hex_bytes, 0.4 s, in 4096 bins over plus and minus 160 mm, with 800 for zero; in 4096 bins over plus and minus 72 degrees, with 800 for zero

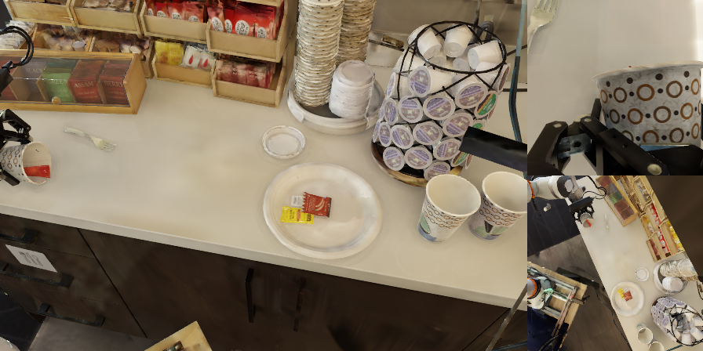R -491 665 570, 48 87 -10, -18 -1 -98, 81. Camera 691, -1 77 63, 100 1 0

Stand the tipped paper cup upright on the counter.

7FC7FE7F6800800800141
